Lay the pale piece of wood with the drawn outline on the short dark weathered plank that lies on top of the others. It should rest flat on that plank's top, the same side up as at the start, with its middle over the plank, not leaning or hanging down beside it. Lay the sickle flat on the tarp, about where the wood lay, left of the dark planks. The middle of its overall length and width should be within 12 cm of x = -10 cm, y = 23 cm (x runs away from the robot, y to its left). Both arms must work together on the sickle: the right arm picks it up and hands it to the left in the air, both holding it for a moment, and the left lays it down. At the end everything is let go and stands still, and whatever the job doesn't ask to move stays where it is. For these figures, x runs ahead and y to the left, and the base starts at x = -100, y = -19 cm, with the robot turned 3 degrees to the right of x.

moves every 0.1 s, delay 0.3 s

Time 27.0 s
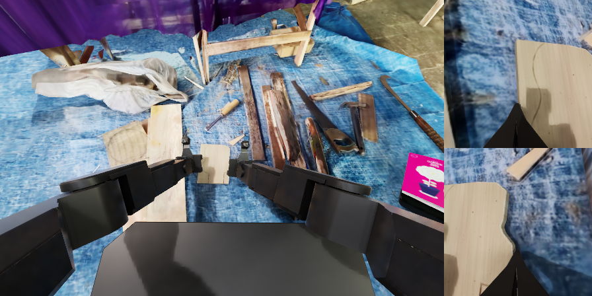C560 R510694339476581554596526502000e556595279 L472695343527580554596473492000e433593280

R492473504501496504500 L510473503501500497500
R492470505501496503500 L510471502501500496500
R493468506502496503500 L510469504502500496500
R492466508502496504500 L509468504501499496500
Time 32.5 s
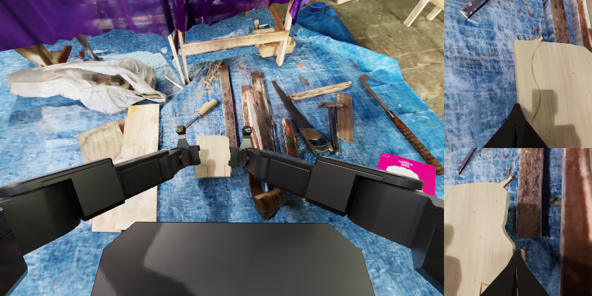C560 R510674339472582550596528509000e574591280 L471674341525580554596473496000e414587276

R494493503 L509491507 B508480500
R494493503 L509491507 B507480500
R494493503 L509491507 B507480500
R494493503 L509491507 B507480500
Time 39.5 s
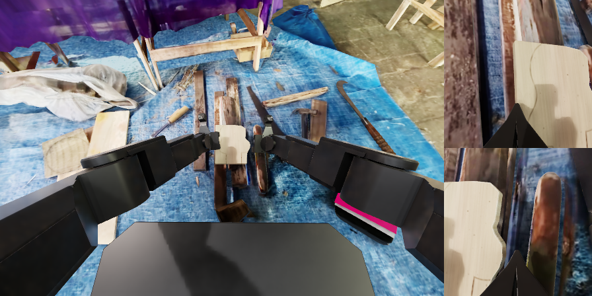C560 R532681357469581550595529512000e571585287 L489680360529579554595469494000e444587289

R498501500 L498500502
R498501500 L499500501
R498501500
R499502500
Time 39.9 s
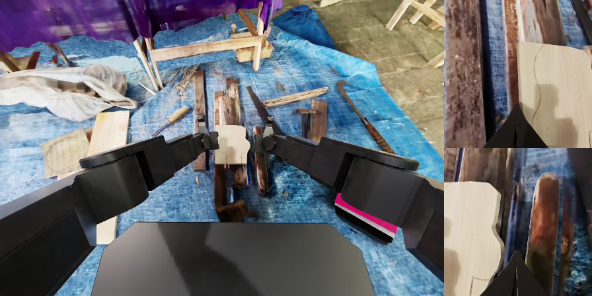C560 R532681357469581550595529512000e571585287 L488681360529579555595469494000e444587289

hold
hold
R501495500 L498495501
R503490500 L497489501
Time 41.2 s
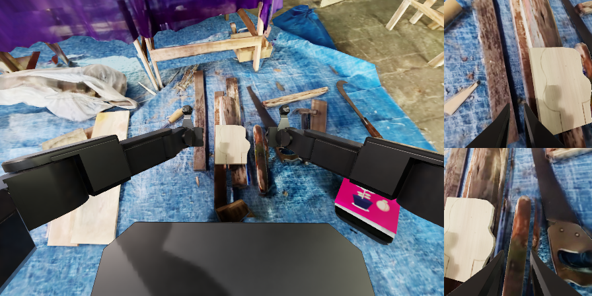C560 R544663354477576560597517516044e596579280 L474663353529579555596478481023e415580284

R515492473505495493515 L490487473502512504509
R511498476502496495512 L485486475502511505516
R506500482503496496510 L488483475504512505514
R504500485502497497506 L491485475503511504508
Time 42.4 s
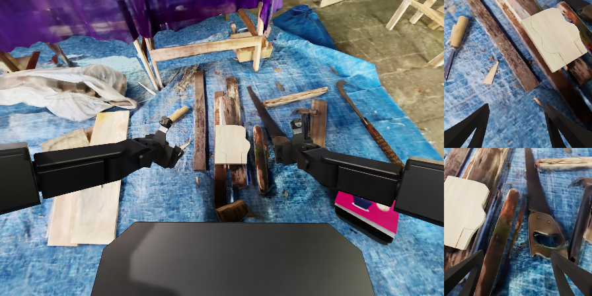C560 R553658340483572567597501524079e608576272 L457649331534579551586497448064e389565275

L499497493501504501500
L498497492501503501500
L498498492501503502500
L501499494500503501500
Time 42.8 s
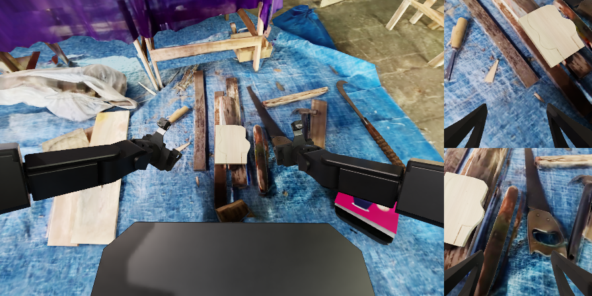C560 R553658339483573567597500524079e608576272 L456648329535579550583498445069e387563274

L503501496
L502501499
L502502498
L502502498
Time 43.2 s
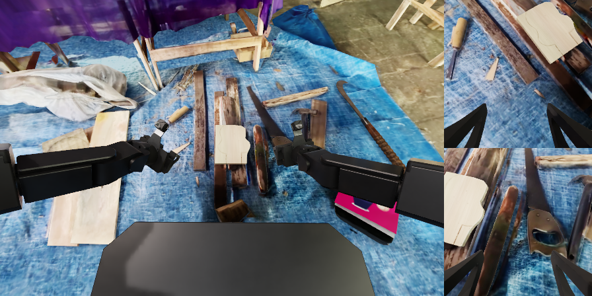C560 R553658339483573567597500524079e608576272 L455647328534579550582500443069e386562273

L502502498
L502501498
L502501499
hold
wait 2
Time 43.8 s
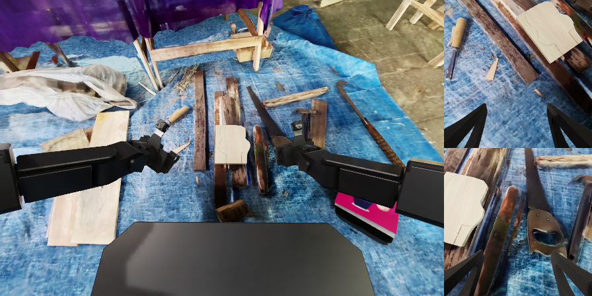C560 R553658339483573567597500524079e609576272 L455647328535580550582500443069e387561273

B500494500
B500489500
B499484500
B498481500
B497479500
B496479500
B495479500
B495479500
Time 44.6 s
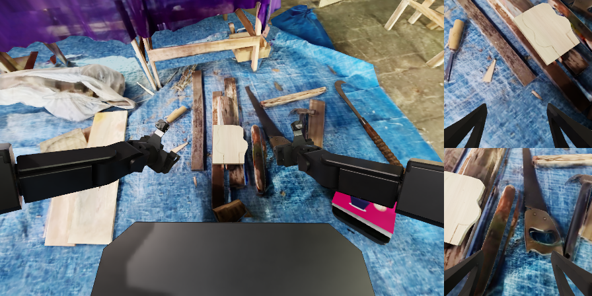C560 R553658339483573567597500524079e608576272 L455647328535580550582500443069e386561273

B495479500
B495479500
B495479500
B495479500
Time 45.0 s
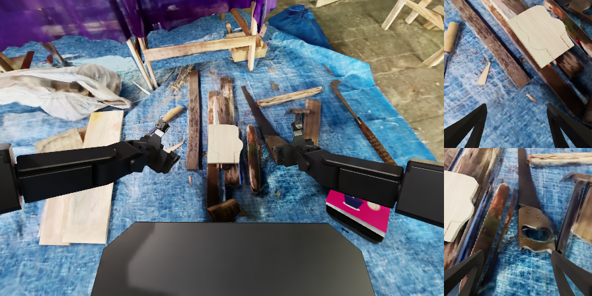C560 R553658339483573567597500524079e608576272 L455647327535580550582500443069e386561273

B495479500
B495479500
B495479500
B495479500
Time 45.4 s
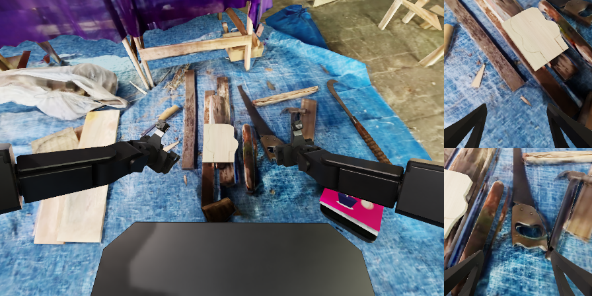C560 R553658339483573567597500524079e608576272 L455647327535580550582500443069e386561273

B495479500
B495479500
B495479500
B495479500
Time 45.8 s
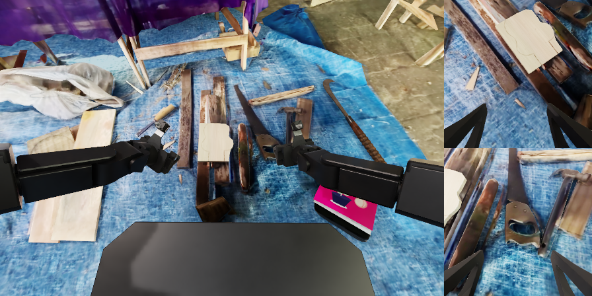C560 R553658339483573567597500524079e608576272 L455647327535580550582500443069e386561273

B495479500
B495479500
B494479500
B494479500
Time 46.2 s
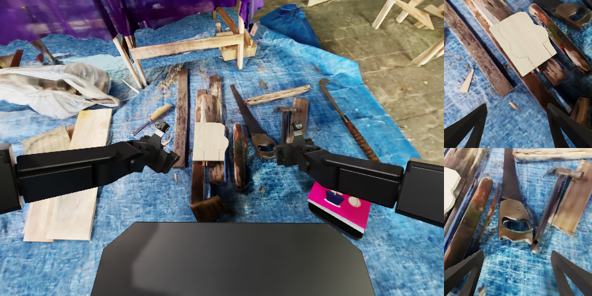C560 R553658339483573567597500524079e608576272 L455647327535580550582500443069e386561273

B494479500
B495479500
B495479500
B495479500
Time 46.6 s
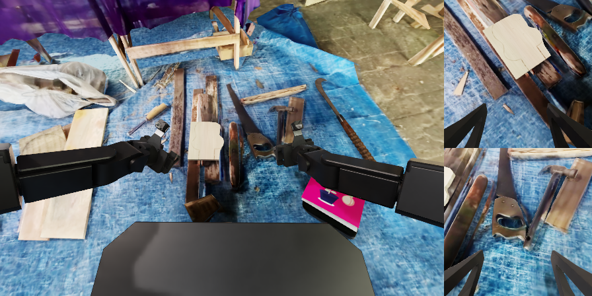C560 R553658339483573567597500524079e608576272 L455647327535580550582500443069e386561273

B495479500
B495479500
B495479500
B495479500
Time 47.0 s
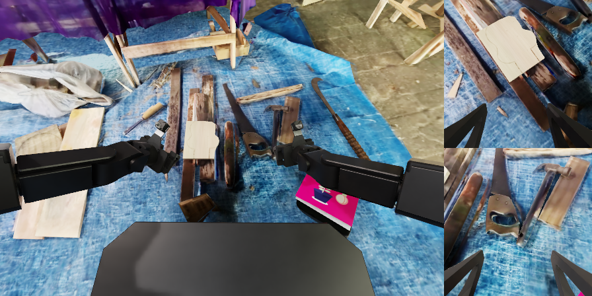C560 R553658339483573567597500524079e608576272 L455647327535580550582500443069e386561273

B495479500
B495479500
B495479500
B495479500
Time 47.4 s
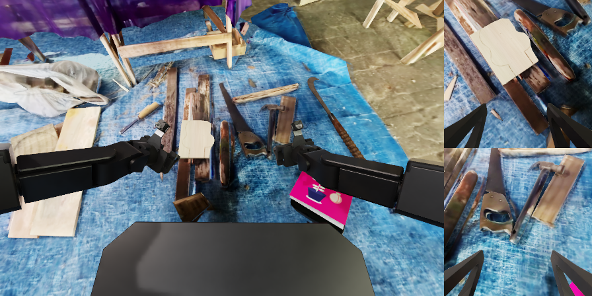C560 R553658339483573567597500524079e608576272 L455647327535580550582500443069e386561273

B495479500
B495479500
B495479500
B495479500
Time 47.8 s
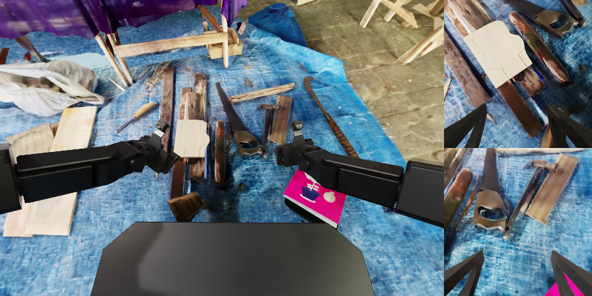C560 R553658339483573567597500524079e608576272 L455647327535580550582500443069e386561273

B495479500
B495479500
B495479500
B494479500
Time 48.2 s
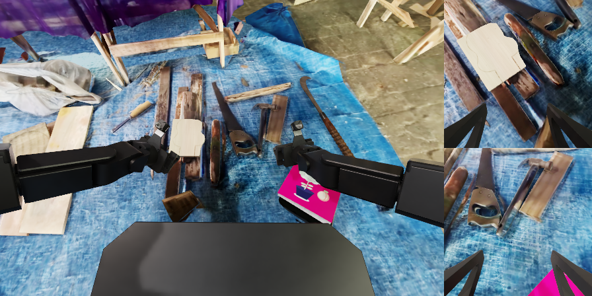C560 R553658339483573567597500524079e608576272 L455647327535580550582500443069e386561273

B494479500
B494479500
B495479500
B495479500
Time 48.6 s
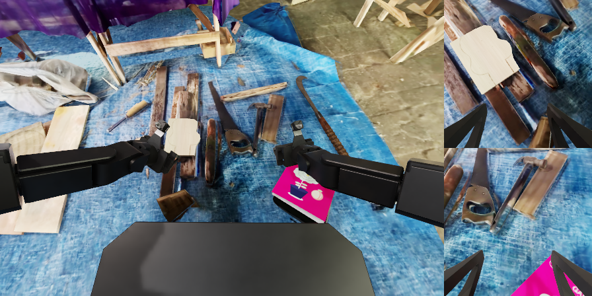C560 R553658339483573567597500524079e608576272 L455647327535580550582500443069e386561273

B495479500
B496479500
B497479500
B498479500
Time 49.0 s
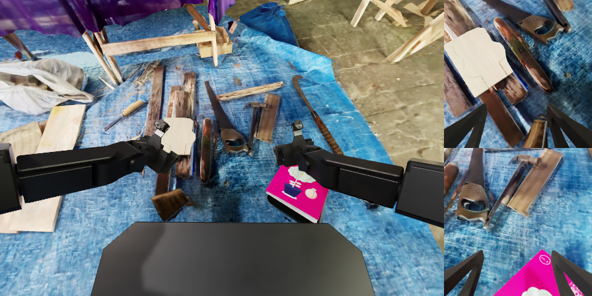C560 R553658339483573567597500524079e608576272 L455647327535580550582500443069e386561273

B498479500
B498479500
B498480500
B498480500
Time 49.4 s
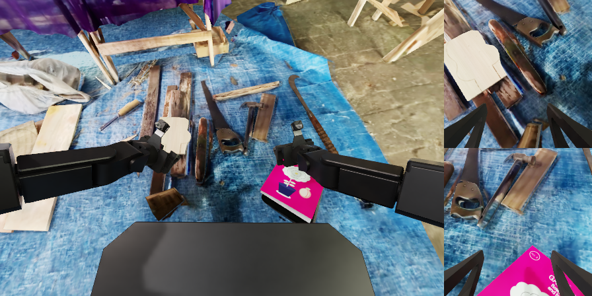C560 R553658339483573567597500524079e608576272 L455647327535580550582500443069e386561273

B499479500
B499479500
B499479500
B499479500
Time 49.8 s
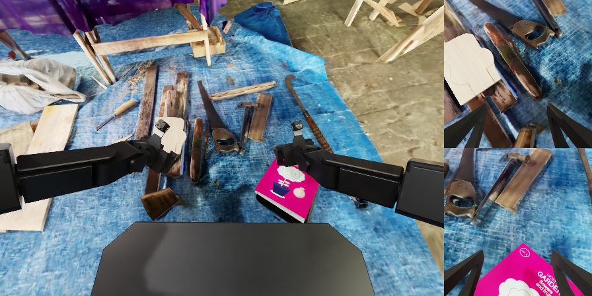C560 R553658339483573567597500524079e608576272 L455647327535580550582500443069e386561273

B499479500
B499479500
B499479500
B499479500
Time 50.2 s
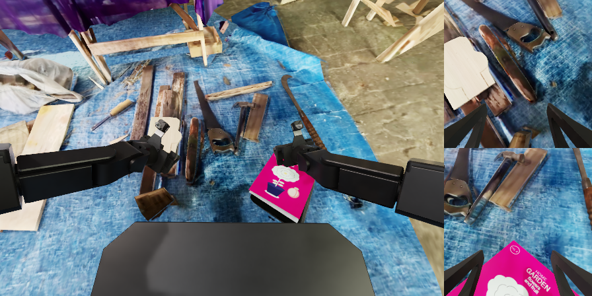C560 R553658339483573567597500524079e608576272 L455647327535580550582500443069e386561273

B499479500
B499479500
B499479500
B499479500
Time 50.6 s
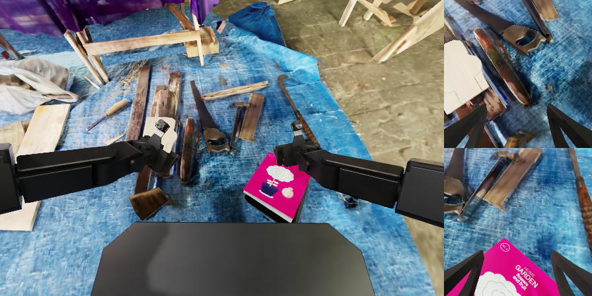C560 R553658339483573567597500524079e608576272 L455647327535580550582500443069e386561273

B499479500
B499479500
B499479500
B499479500
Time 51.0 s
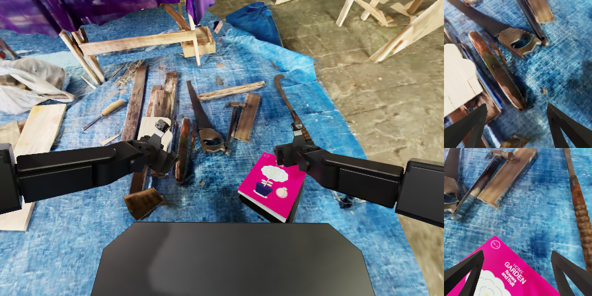C560 R553658339483573567597500524079e608576272 L455647327535580550582500443069e386561273

B499479500
B499479500
B499479500
B499479500
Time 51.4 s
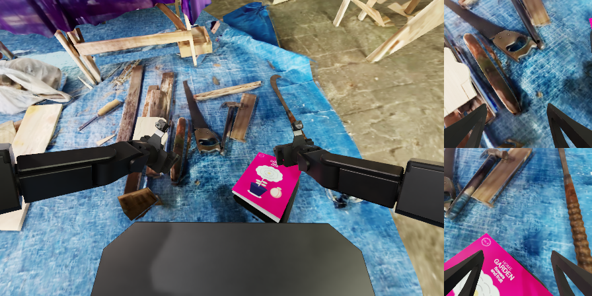C560 R553658339483573567597500524079e608576272 L455647327535580550582500443069e386561273

B499479500
B499479500
B499479500
B499479500
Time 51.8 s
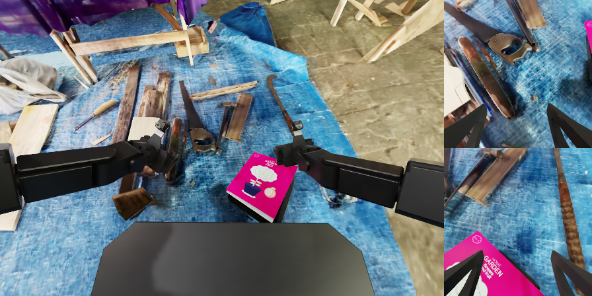C560 R553658339483573567597500524079e608576272 L455647327535580550582500443069e386561273

B499479500
B499479500
B499479500
B499479500
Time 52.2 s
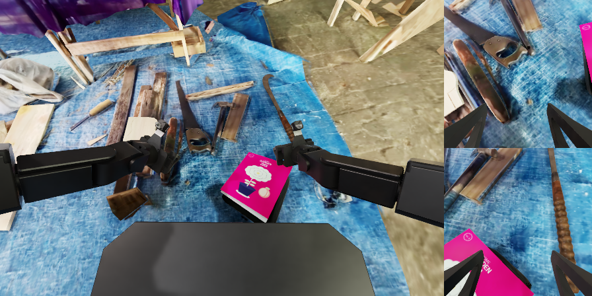C560 R553658339483573567597500524079e608576272 L455647327535580550582500443069e386561273

B499479500
B499479500
B499479500
B499479500
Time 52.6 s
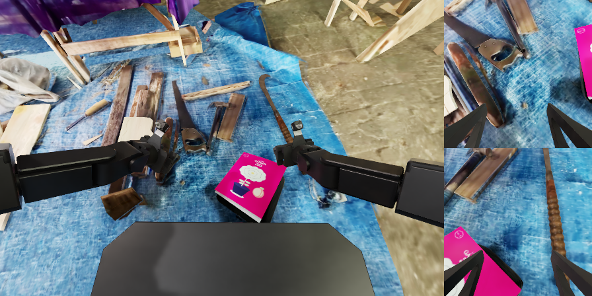C560 R553658339483573567597500524079e608576272 L455647327535580550582500443069e386561273

B499479500
B499479500
B499479500
B499479500
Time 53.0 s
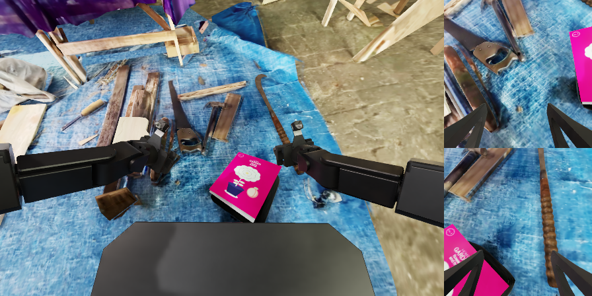C560 R553658339483573567597500524079e608576272 L455647327535580550582500443069e386561273

B499479500
B499479500
B499479500
B499479500
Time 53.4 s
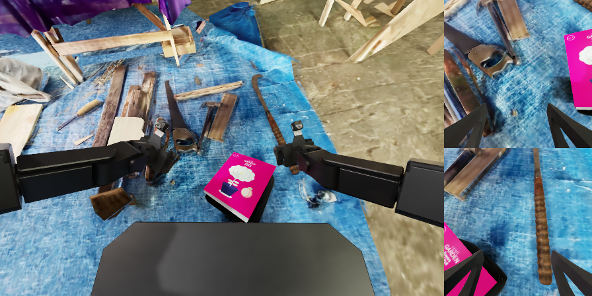C560 R553658339483573567597500524079e608576272 L455647327535580550582500443069e386561273

B499479500
B499479500
B499479500
B499479500
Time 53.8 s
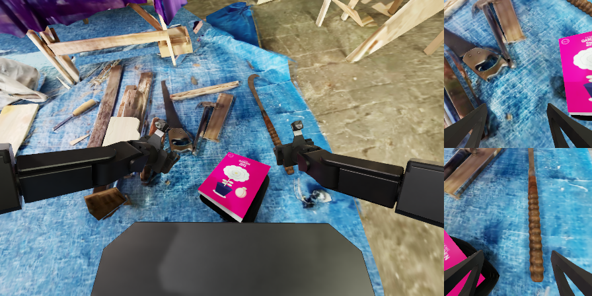C560 R553658339483573567597500524079e608576272 L455647327535580550582500443069e386561273

B499479500
B499479500
B499479500
B499484500
